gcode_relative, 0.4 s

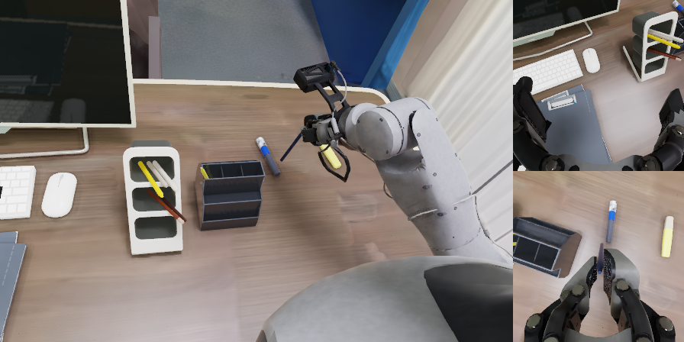R 520 -98 244, 63 22 -74, 34 -94 1, 6. L 354 448 365, 76 -32 -56, -36 -93 3, 121. Camera 20 205 835, 55 -25 -80, -18 -97 18

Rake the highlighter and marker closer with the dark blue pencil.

T1 G91 G1 X-13.6 Y34.9 Z66.5 A-1.5 B5.3 C8.5 S0.0
